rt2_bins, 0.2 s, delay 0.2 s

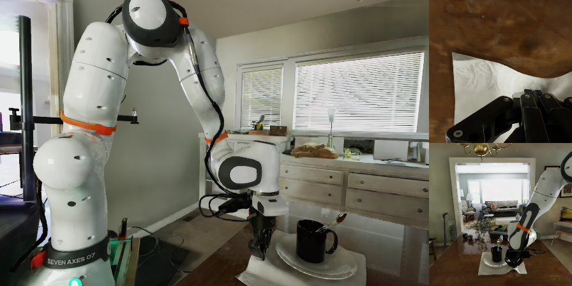R 455 -17 21, 0 0 -100, 75 66 0, 5. Camera 173 -535 410, 26 96 -8, 97 -26 2

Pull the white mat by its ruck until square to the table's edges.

0 128 128 138 128 127 128 125
